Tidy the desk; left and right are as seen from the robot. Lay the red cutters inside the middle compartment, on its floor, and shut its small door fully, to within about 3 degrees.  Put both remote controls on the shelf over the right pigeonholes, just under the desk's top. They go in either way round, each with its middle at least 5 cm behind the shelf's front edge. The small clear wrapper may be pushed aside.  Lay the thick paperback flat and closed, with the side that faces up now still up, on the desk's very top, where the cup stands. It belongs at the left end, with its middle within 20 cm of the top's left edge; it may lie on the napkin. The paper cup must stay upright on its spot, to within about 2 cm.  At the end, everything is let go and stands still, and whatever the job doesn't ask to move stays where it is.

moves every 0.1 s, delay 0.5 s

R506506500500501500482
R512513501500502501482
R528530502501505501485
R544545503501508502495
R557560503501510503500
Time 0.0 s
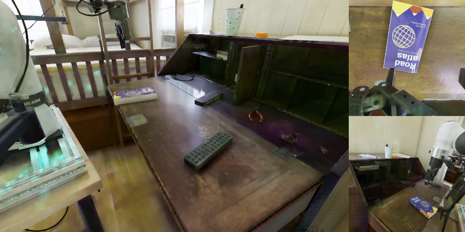C528 R447524447509600501453504588088e367415363

R565569504500511503500
R568571506500511503500
R568570509500511503500
R561562510500510503500
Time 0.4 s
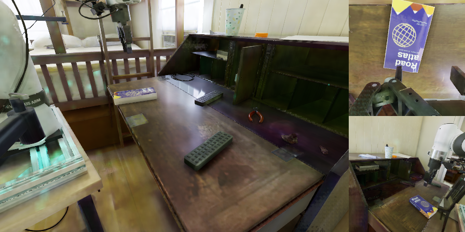C528 R450527447508600501455503589070e370414366

R554554510500509503500
R542539509500507502500
R532527508500505501500
R521514506
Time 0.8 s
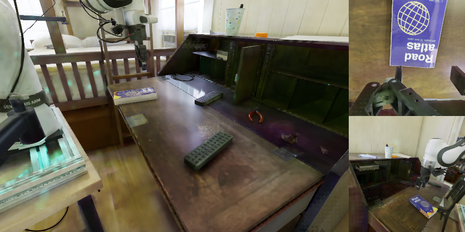C528 R466545446506600502465500594070e389414379

R514506504
R509501502
R507499501
R506499500
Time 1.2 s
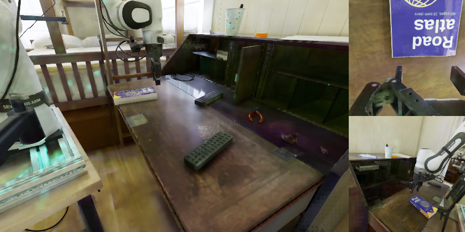C528 R480561448502600502473498596070e408418390

R505499500
R505500500
R503501500
R502501500
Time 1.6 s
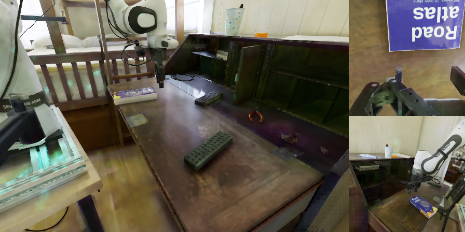C528 R482563449501600503474498597070e413421392

hold
hold
hold
hold
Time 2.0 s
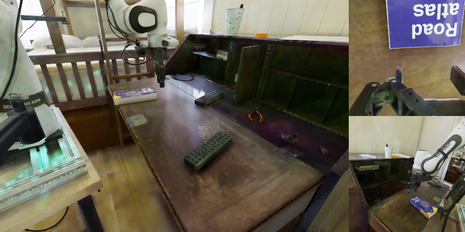C528 R483563449502600502475499597070e413421392

hold
R500500501499498500500
R499500502499496499500
R499500502499497500500
R498500502
R498500502
R498500502
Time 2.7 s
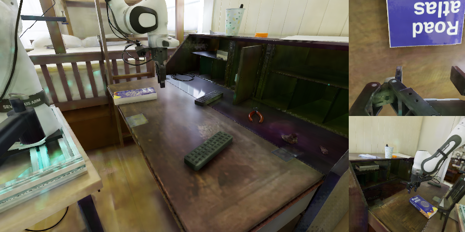C528 R484563449503600502475499597070e413421392

R498500502
R498500501
hold
hold
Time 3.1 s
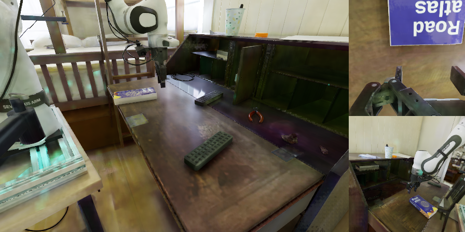C528 R484563449503600501473500596070e413421392

hold
hold
R499507499
R498514499
R496523498
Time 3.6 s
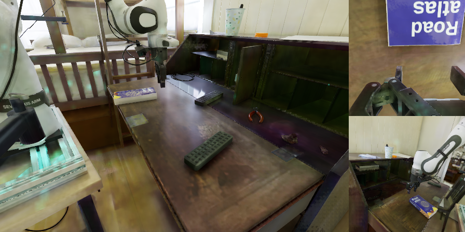C528 R484563450503600501472500596070e414421393

R495530498
R494526498
R491520497
R488511497
R486504496502501498500
R485500495502501497500
R483498494502502497500
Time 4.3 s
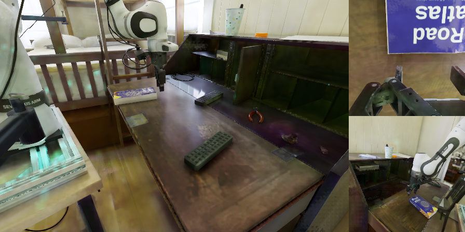C528 R482569449501600500471500596070e416423394

R478496492501502498500
R472495490501502498500
R471495489
R472495490501502498500
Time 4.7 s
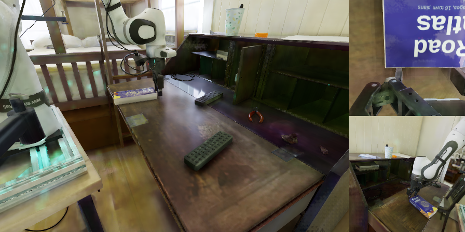C528 R480574448501600500470500595070e418424396

R479494492501502498500
R485494494501502498500
R490494495501502498500
R492495496501502498500
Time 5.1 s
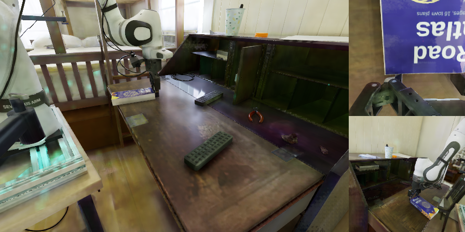C528 R475574448501600501470500595070e417423396

R493495496501502498500
R494495496501502498500
R494496497
R495496498
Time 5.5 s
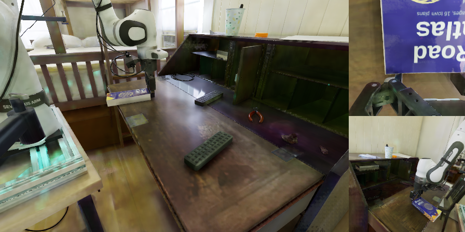C528 R471574446501600501470500595070e414422395

R497497499
hold
hold
R502501502
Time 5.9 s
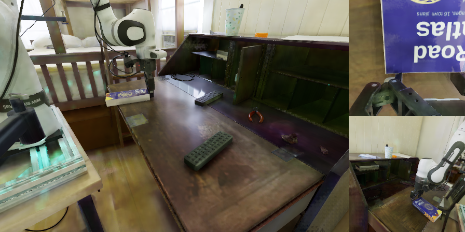C528 R470574445502600501471500596070e413421394

R502501502
R502501502
R502501502
R502501502
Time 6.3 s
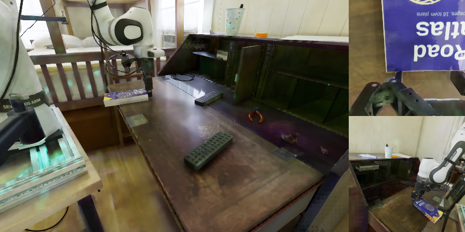C528 R469573445503600502471500596070e411420393

R502501502
R502502501
R502502501
R502502501
R502502501
R502502500
R501502500
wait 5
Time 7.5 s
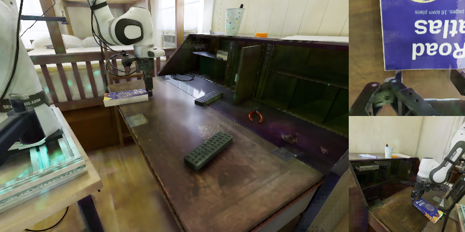C528 R469573445503600502471499596070e412420393

R502490500
R504481500
R500466503499500500500
R493452504497499500500
R473449508495497499500
R455450512492495497500
R431459513488493494500
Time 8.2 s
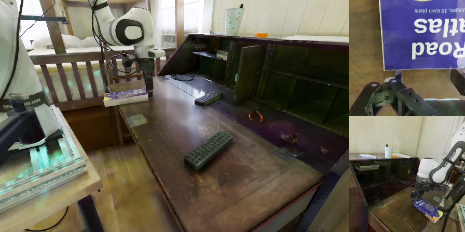C528 R470573446504600502471499596070e411420393

R413468512485492492500
R404482506481491488500
R402492499478490485500
R408505492474489480500
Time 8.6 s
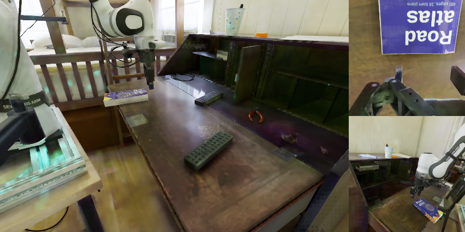C528 R470563449505600500470501595070e405418390

R414514488472488477500
R428521487470488475500
R439526489469488475500
R453529494468489476500
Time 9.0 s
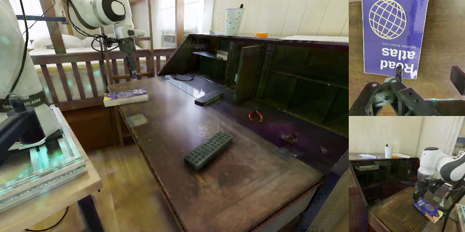C528 R446556456513598487462518591070e393415388

R462532497467491477500
R473531498465492476500
R480530498464492475500
R490525498464493474500
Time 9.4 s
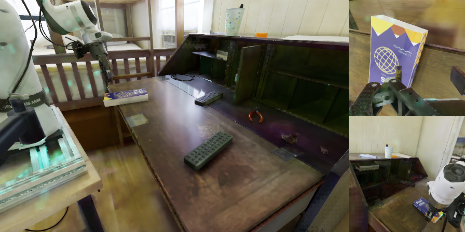C528 R420559452540584465459551575070e388416394

R498519497464493473500
R507513495467493475500
R513509494470494476500
R521505488477495482500
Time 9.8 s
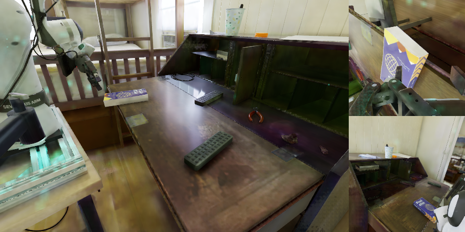C528 R409564449564558449469580551070e395429418

R528502483482497486500
R532499479488499492500
R535495477492500495500
R529493479494500498500
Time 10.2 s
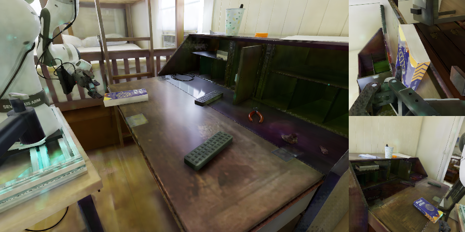C528 R410570447579521443489597521070e393452441

R523492481496500499500
R514493486497500501500
R506494490
R502494494
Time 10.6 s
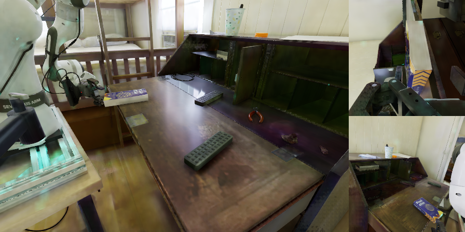C528 R418574443583502444502600506070e391464448

R500494495
R500494495
R500494495
R500494496
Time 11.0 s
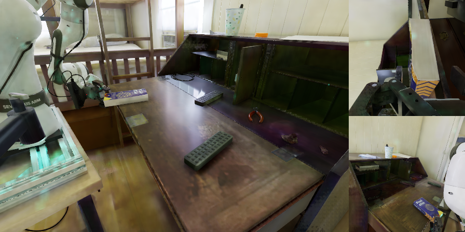C528 R425573439583497444505600503070e394465447

R500495497
R499496499
R499498499
R498500500
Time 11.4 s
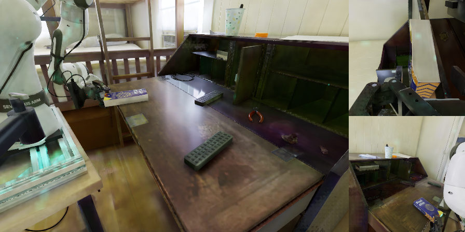C528 R425573438583498444505600503070e395464447

R498501499
R498501499
R498501499
R498501499
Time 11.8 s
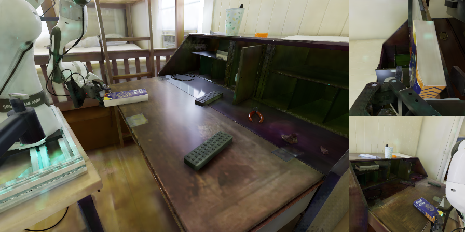C528 R426572438583499445503600503070e394462446

hold
hold
hold
hold
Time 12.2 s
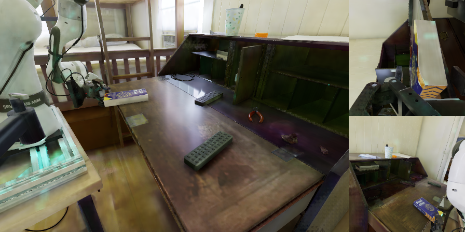C528 R426572437583499445503600502070e394461446

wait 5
R500501500499500499460
R500501500500500499460
R500500500500500499460
R500499500500500499460
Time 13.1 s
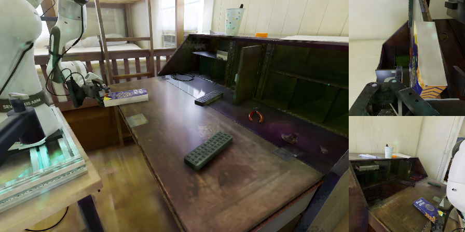C528 R425572437583499444503600502070e394461446

R500499500500500499460
R500498500500500499461
R501499500500500499468
R501499500500500499468
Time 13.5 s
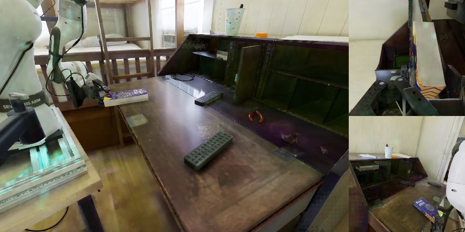C528 R425572437583499444503600502053e394462446

R501499500500500499468
hold
hold
hold
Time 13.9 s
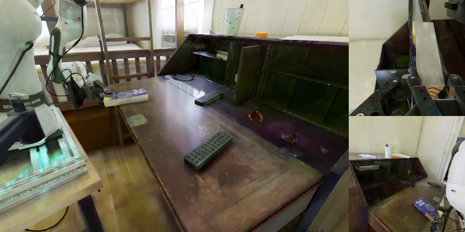C528 R425572437583498444503600502032e394462446

hold
R501490500
R501481501
R505463507500498500490
R509446512500497500490
R520438527499494501490
R530435538499491502490
R542437550499487503490
R550440557498485503490
R555442559498484502490
R557444560498484502490
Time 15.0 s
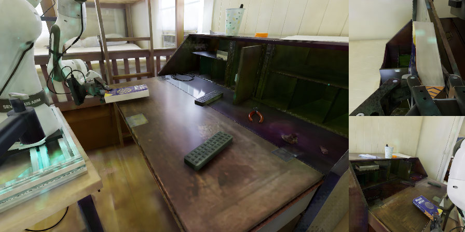C528 R427567440583497444505600502032e393458445

R556447562498484502490
R555449564498484503490
R554450566498484503490
R553451567498483503490
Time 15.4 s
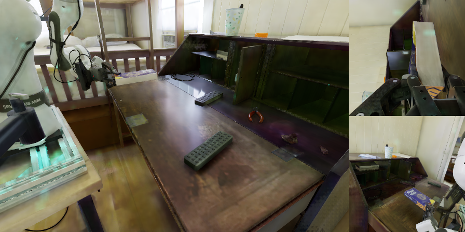C528 R437551455588498452504600503032e393448438

R553451567498483503490
R553451567497483503490
R553450567497483502490
R552450568497483502490
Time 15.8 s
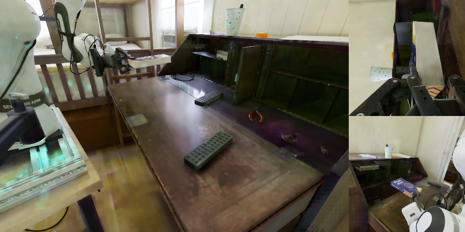C528 R452537473593497464504600503032e395441433

R552451569497483502490
R551451569497483502490
R552451570496483501490
R552451570496483501490
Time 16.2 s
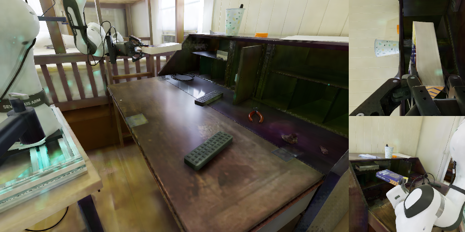C528 R467524493597498477503600503032e398437428

R557456566496484500490
R562462563496485500490
R573477552496488499490
R583489544496491499490
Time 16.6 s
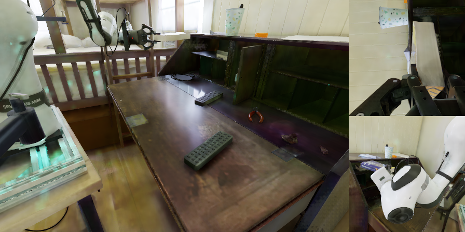C528 R482510512600500491501600503032e401435426

R584501533497493499490
R581507527497495499490
R565512523497496499490
R549514521497496499490
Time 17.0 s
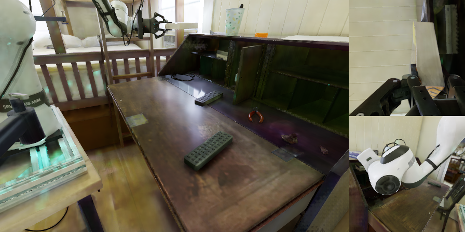C528 R498497528600501503499600503032e406437426

R531516520497495499490
R520517518497495498490
R512515515497495498490
R508514512497496499490
